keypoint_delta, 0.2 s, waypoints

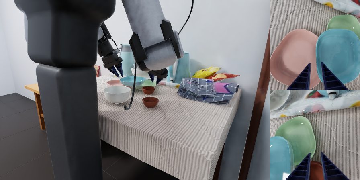R 115 236 900, 5 77 64, 81 34 -47, 25. L -88 216 973, 46 85 26, 85 -34 -40, 25. Camera 294, 0 30 95, 100 0 0

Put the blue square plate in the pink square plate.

R500500500504502497497499502 L507513502496502500504499497
